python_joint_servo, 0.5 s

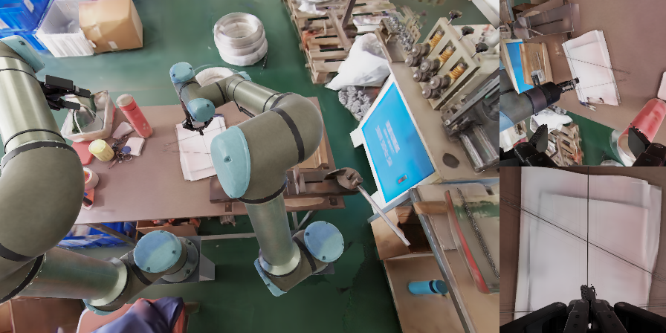R joints 117 -64 93 -118 -90 10, 500 158 98, -2 0 -100, -29 96 0, 1. L joints 124 -87 88 -80 -135 39, 427 459 381, 26 -66 -70, 11 74 -66, 88. Camera -118 -20 935, 46 -2 -89, -6 -100 0
right.servo_j([2.034, -1.113, 1.615, -2.066, -1.578, 0.182])
right.gripper.move(0.001)
left.servo_j([2.158, -1.511, 1.531, -1.393, -2.348, 0.688])
left.gripper.move(0.088)

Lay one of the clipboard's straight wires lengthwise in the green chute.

right.servo_j([2.007, -1.157, 1.656, -2.065, -1.579, 0.154])
right.gripper.move(0.000)
